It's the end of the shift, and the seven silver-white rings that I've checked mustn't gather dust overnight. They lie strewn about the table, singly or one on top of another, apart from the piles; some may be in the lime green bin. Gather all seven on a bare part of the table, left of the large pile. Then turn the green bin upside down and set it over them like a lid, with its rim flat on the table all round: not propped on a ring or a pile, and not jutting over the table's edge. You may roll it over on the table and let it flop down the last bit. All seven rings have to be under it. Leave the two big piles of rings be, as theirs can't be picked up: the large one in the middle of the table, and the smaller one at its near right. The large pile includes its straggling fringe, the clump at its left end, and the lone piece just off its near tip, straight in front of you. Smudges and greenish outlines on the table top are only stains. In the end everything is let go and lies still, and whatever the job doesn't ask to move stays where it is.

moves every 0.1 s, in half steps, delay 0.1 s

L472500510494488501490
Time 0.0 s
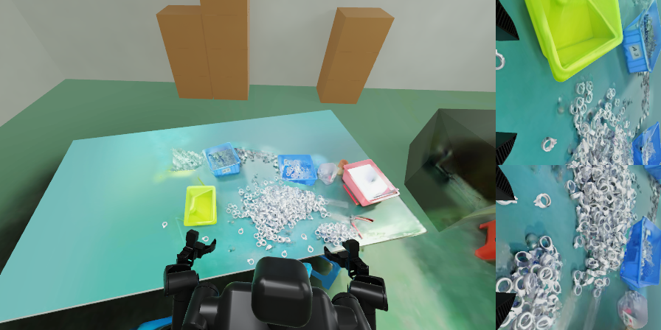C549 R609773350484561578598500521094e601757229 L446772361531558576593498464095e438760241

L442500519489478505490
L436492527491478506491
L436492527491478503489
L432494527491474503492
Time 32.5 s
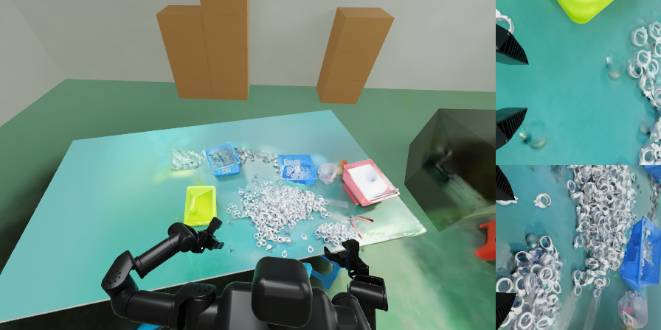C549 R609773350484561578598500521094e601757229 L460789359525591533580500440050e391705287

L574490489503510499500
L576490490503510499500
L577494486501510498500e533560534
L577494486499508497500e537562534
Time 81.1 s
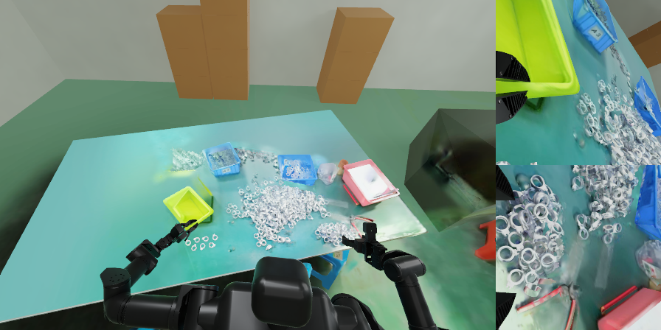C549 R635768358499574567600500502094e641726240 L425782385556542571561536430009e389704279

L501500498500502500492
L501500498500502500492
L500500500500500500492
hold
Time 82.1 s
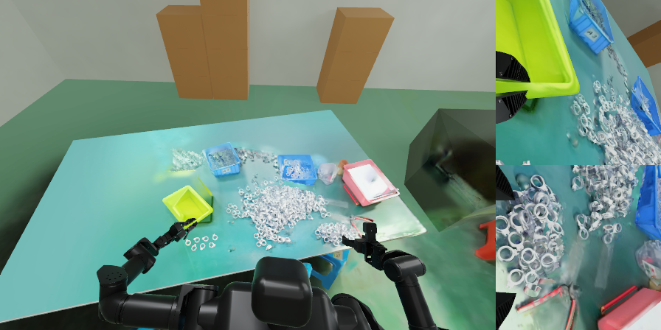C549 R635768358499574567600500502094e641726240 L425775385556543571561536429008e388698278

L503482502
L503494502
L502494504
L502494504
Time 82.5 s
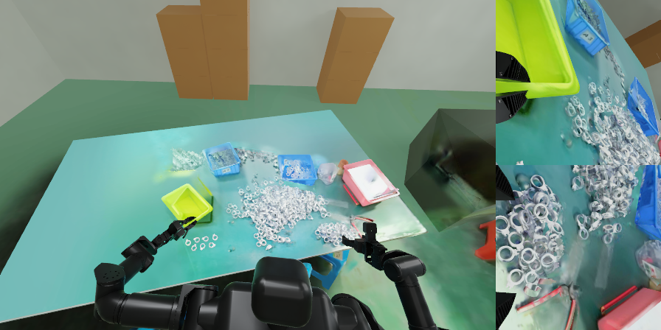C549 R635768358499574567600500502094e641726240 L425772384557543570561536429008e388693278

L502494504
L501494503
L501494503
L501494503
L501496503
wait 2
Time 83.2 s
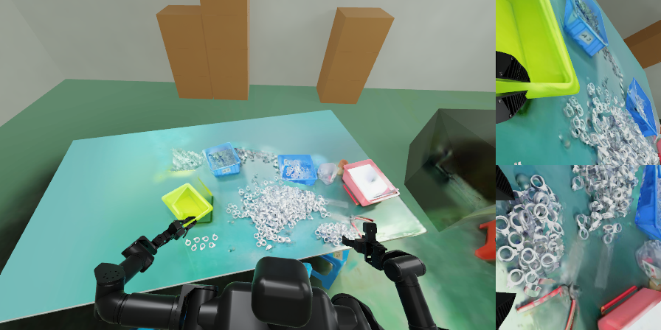C549 R635768358499574567600500502094e641726240 L425771385557542571561536429008e388693278

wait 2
L495498497508504513492
L491496492519506525492
L491494489523508530492
L491500484521510530492
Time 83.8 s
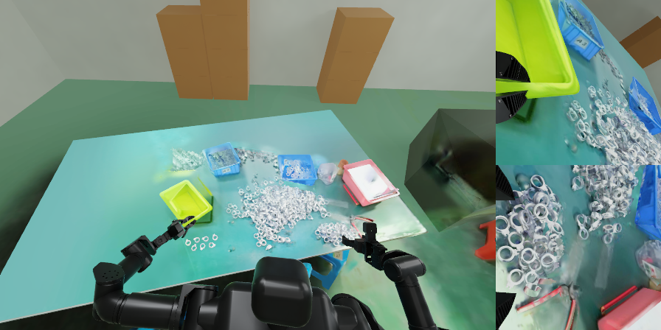C549 R635768358499574567600500502094e641726240 L424769385554542574554550432008e388691278

L491498484520510532492
L489498483520508532492
L489498483520508532492
L488500485517508533492
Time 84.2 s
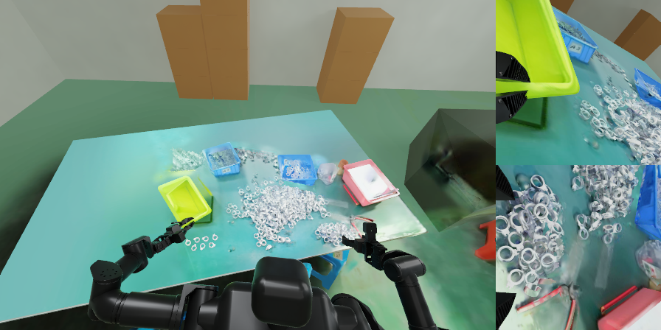C549 R635768358499574567600500502094e641726240 L422768382549542577536571439008e388685278

L488502485517508533492
L488502485518508534492
L489504483517508533492
L488504485517508533492
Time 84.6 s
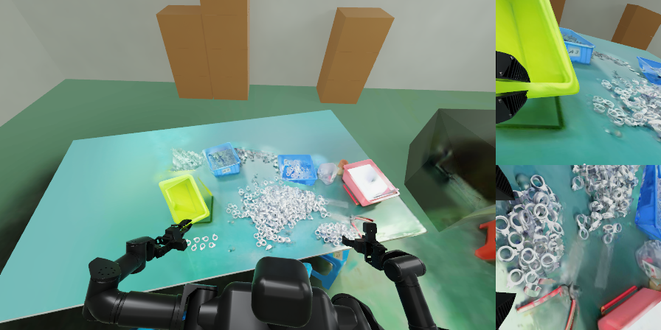C549 R635768358499574567600500502094e641726240 L419768380543542580513585448008e389679277

L488504485516508534492
L488504482515508536492
L488504482515510536492
L488506482513510535492
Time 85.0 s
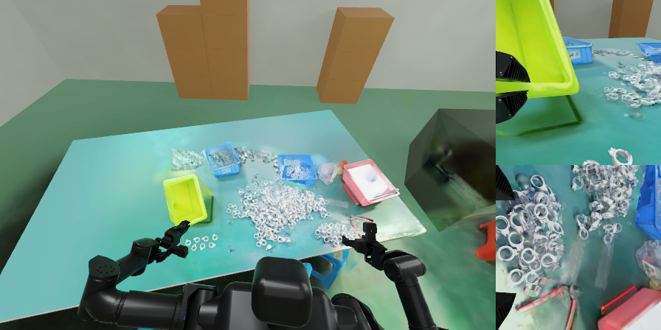C549 R635768358499574567600500502094e641726240 L417767377537542583488591460008e390673277

L486506481513508535492
L486506481513508535492
L489508481513508535492
L489506481512508537492
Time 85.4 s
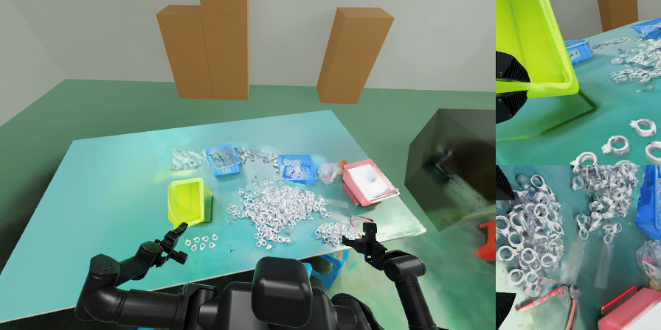C549 R635768358499574567600500502094e641726240 L414767375532542585462588471008e392669277

L487506480510508535492
L486506481509508537492
L484508480509508537492
L487506480509508537492
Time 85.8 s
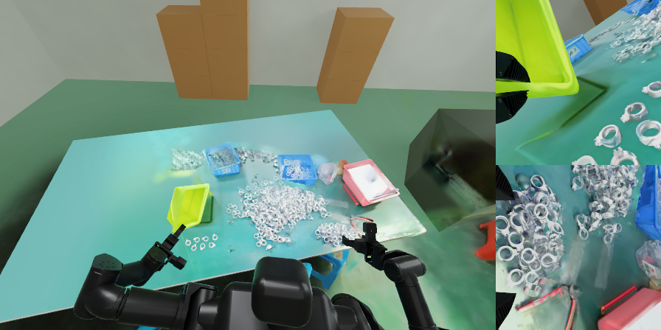C549 R635768358499574567600500502094e641726240 L411767372526542587439577481008e393666278

L486508478509506537492
L487508480507508536492
L487508480506508538492e507496529
L486506481506508538492
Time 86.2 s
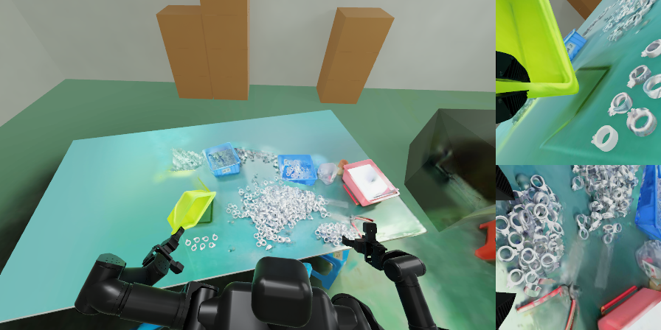C549 R635768358499574567600500502094e641726240 L408767369519542589419558490008e394666281

L491508482505508537492
L488506482503508538492
L488504482505508539492
L487504484503508538492
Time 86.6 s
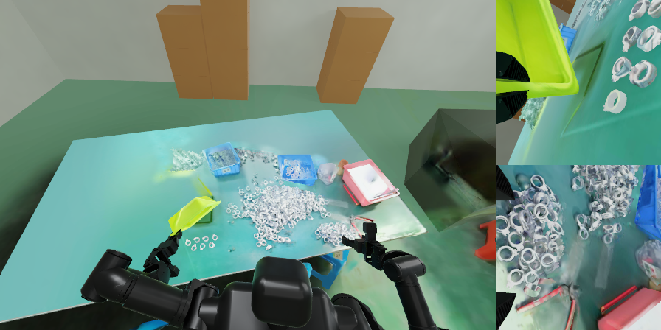C549 R635768358499574567600500502094e641726240 L406767367513542590406534497008e395666287

L487508484502508537492
L486504486503510538492
L487508484502510540492
L486508486501508539492e505510518
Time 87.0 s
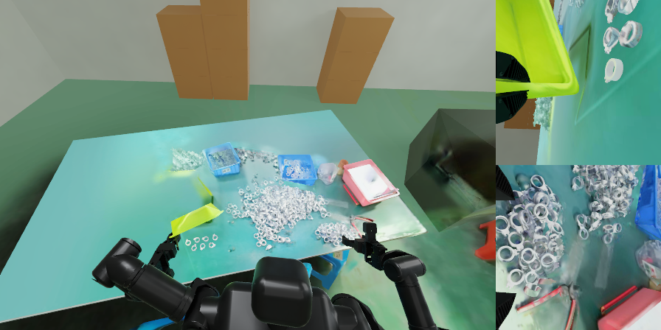C549 R635768358499574567600500502094e641726240 L404768364506542590400507504008e398667296

L489518488500508536492e493510493
L486516493502506530492
L489516498502506523492
L495510497501504513492
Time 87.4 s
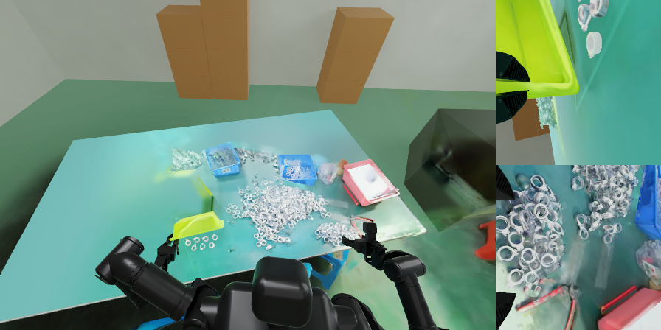C549 R635768358499574567600500502094e641726240 L402771362501543590402483509008e398669298

L497508498502502508492
L498510499500502507492
L498512499500502507492
L500512500500502507492
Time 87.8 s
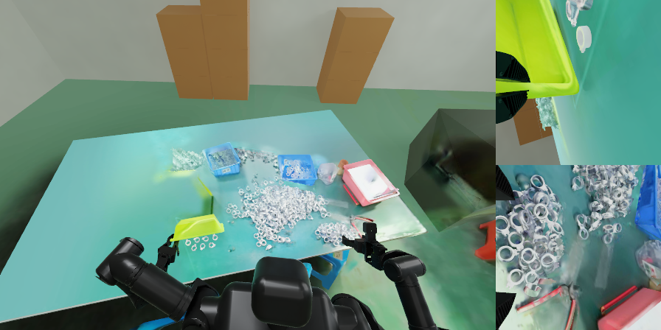C549 R635768358499574567600500502094e641726240 L401773362500543590404476511008e397671298

L500512500500500507492
L498510499500500507492
L499506497
hold
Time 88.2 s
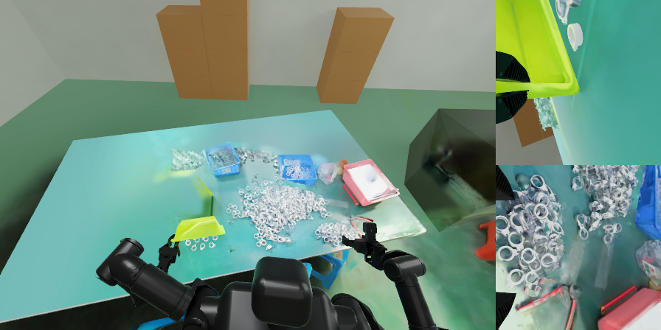C549 R635768358499574567600500502094e641726240 L402775362498543590405471512008e397672298

hold
hold
L498502499500500500540
L498500499500500500540
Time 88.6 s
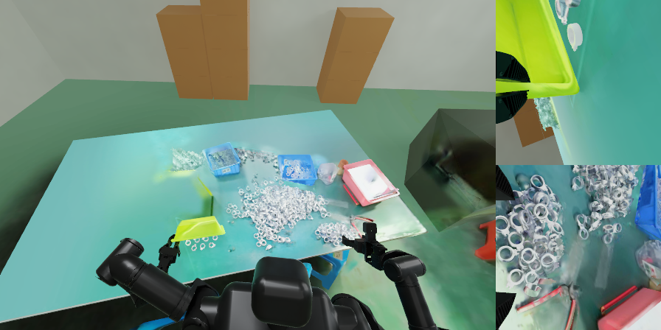C549 R635768358499574567600500502094e641726240 L402775362498543590405471512011e397672298

L498500499500500500540
L500500500500500500523
L498500499500500500511
L498500499
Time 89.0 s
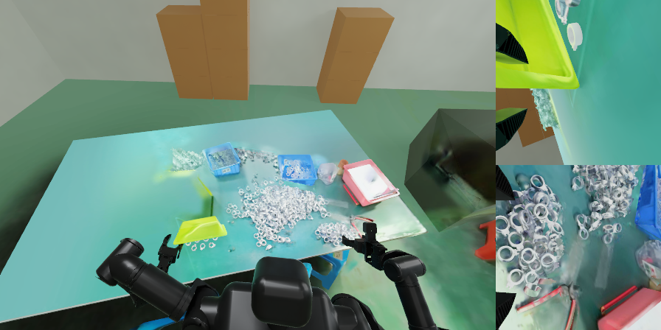C549 R635768358499574567600500502094e641726240 L401775362498543590405471512053e397672298

L501500498
L501502498
hold
hold
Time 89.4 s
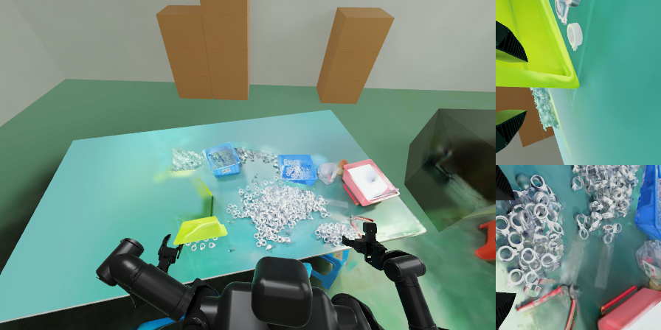C549 R635768358499574567600500502094e641726240 L401775362498543590405471512055e397672298

L502506482493500503500
L504512462486500507500
L505520448483502508500
L508524445483502508500
